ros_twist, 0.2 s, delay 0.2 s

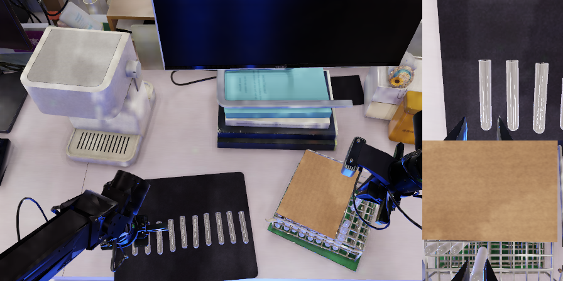R 350 -256 148, 16 41 -90, 91 -41 -2, 10. L 294 203 54, 24 4 -97, 12 -99 -2, 22. Camera 3 -1 866, 54 4 -84, 2 -100 -4

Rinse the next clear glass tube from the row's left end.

right_twist: {linear: {x: -0.004, y: 0.001, z: -0.016}, angular: {x: 0.00, y: 0.00, z: 0.00}}
right_gripper: {position: 0.004}
left_twist: {linear: {x: 0.000, y: 0.000, z: 0.000}, angular: {x: 0.00, y: 0.00, z: 0.00}}
left_gripper: {position: 0.021}
